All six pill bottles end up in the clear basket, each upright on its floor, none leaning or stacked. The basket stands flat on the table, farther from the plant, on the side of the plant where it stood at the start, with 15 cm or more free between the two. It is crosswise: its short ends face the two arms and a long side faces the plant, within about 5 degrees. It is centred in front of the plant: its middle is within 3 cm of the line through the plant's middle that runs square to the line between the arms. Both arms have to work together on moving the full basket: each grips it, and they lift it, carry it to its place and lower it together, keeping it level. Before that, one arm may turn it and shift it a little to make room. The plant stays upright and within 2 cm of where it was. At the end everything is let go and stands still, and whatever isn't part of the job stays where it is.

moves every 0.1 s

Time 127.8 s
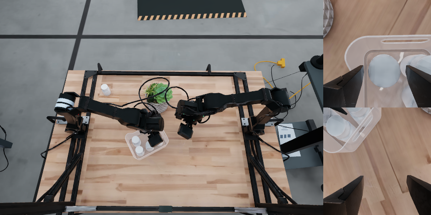C566 R524734329464593498536516592047 L490746329533593517546500411046

L500487500
L495492503
L490494505500499500500
L487494506500498501500
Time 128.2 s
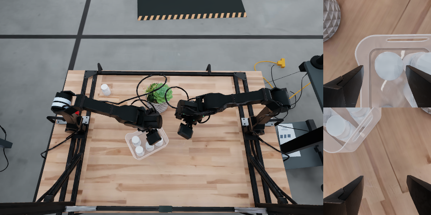C566 R524734329464593498536516592047 L488742330533593517547500412046

L488495506
L488495507500498500500
L488494507
L487494506499498500500
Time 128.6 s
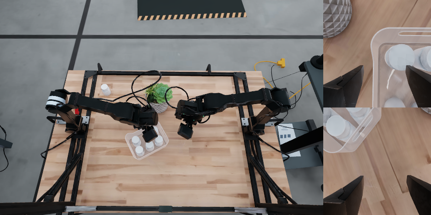C566 R524734329464593498536516592047 L483740333532593518549500413046

L492496504
L491499504500498501500
L489500505500498501500
L486500507499498501500
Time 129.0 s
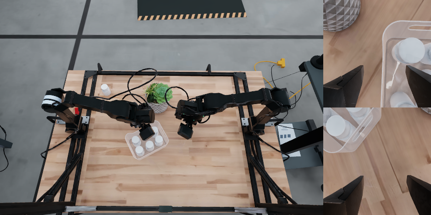C566 R524734329464593498536516592047 L479739335531593518552500414046

L487500508499497500500
L487500507
L487500507500498500500
L487500507500497500500
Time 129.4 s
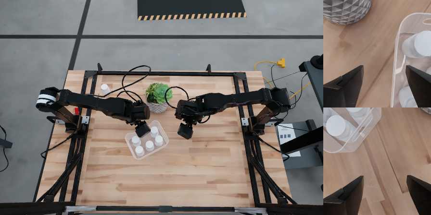C566 R524734329464593498536516592047 L473739337530594519555499416046

L487500506
L488500507500497500500
L487500508500497501500
L487500507499497501500
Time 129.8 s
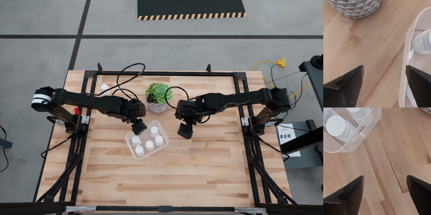C566 R524734329464593498536516592047 L468739340529594520558499419046

L487500507499497500500
L486501507499497501500
L486500507
L487500507500497500500
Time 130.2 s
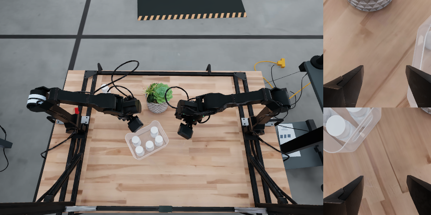C566 R524734329464593498536516592047 L464739343527594520561499421046

L488500506500497500500
L488500507500497500500
L487500507499497500500
L487500508499497501500
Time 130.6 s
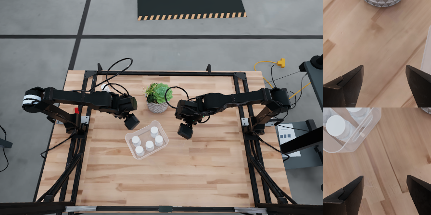C566 R524734329464593498536516592047 L458739346526594521565499424046

L487500507500497501500
L487500507
L487501507499497500500
L487501508499497500500
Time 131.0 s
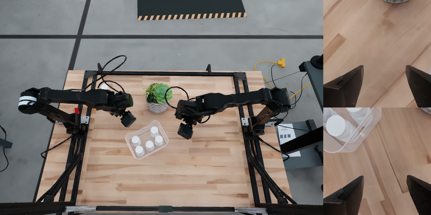C566 R524734329464593498536516592047 L453739349525594521568499427046

L487500507499497501500
L488500508500497501500
L490500510500497501500
L490500511500497500500
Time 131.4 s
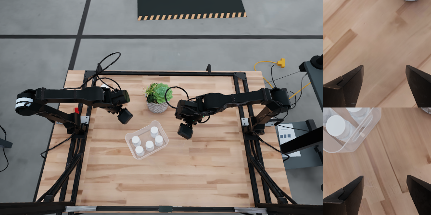C566 R524734329464593498536516592047 L448739352523595522571499430046

L489500510499497500500
L489501510499497501500
L490500510
L489500510500498501500
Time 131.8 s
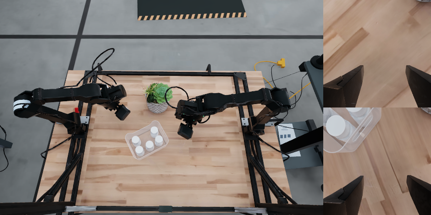C566 R524734329464593498536516592047 L444739356522595522574499433046

L490500510500497500500
L490500511500496500500
L491500511499497500500
L491500512499498501500
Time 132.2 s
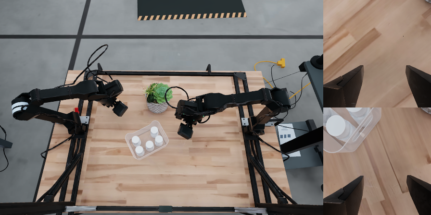C566 R524734329464593498536516592047 L441739360520595523577499436046

L491500511500498501500
L491500512500497500500
L491500512500497500500
L491500512500497501500
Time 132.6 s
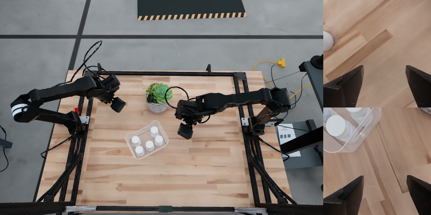C566 R524734329464593498536516592047 L436739365519596523580499440046

L491499511500497501500
L491500511
L491500512499497500500
L491500512
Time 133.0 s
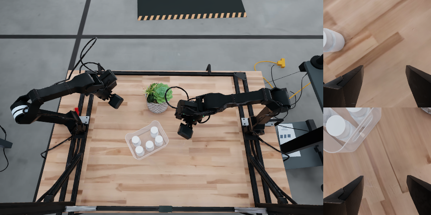C566 R524734329464593498536516592047 L433739370517596523582499443046

L492500512500497501500
L492500512
L492500512500497500500
L491500512499497500500
